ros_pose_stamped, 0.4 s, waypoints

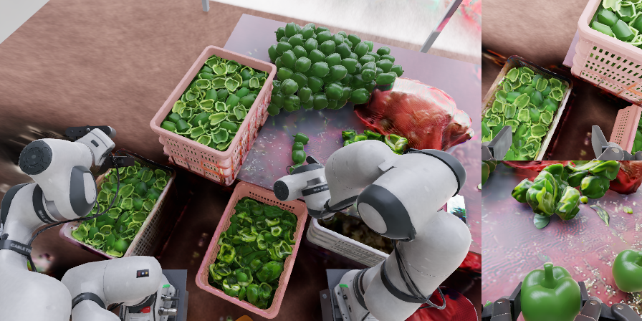R 437 -300 83, 44 -62 -65, -79 -61 3, 60. L 346 441 390, 45 -2 -89, 2 -100 3, 89. Camera -82 37 1186, 48 1 -88, 0 -100 -1
right_pose: {position: {x: 0.4371, y: -0.3002, z: 0.0832}, orientation: {x: 0.817, y: -0.396, z: 0.369, w: 0.199}}
right_gripper: {position: 0.0603}
left_pose: {position: {x: 0.3464, y: 0.4413, z: 0.3903}, orientation: {x: 0.973, y: 0.010, z: 0.230, w: 0.011}}
left_gripper: {position: 0.0886}

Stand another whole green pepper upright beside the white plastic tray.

right_pose: {position: {x: 0.4194, y: -0.3255, z: 0.0724}, orientation: {x: 0.669, y: -0.531, z: 0.405, w: 0.327}}
right_gripper: {position: 0.0205}
